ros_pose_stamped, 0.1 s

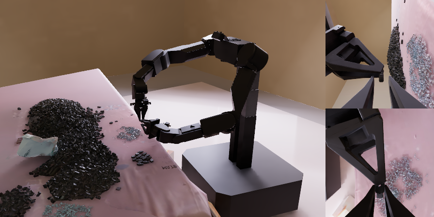R 550 15 97, 7 35 -94, 100 0 7, 14. L 548 41 86, 41 -90 12, 9 -9 -99, 23. Camera 1043 1681 791, -33 -88 -34, -94 35 0
right_pose: {position: {x: 0.5497, y: 0.0153, z: 0.0965}, orientation: {x: -0.691, y: -0.700, z: -0.149, w: 0.099}}
right_gripper: {position: 0.0145}
left_pose: {position: {x: 0.5480, y: 0.0414, z: 0.0857}, orientation: {x: -0.127, y: 0.653, z: -0.726, w: 0.176}}
left_gripper: {position: 0.0232}

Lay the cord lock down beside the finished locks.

right_gripper: {position: 0.0000}
left_pose: {position: {x: 0.5450, y: 0.0474, z: 0.0850}, orientation: {x: -0.127, y: 0.653, z: -0.726, w: 0.176}}
left_gripper: {position: 0.0238}
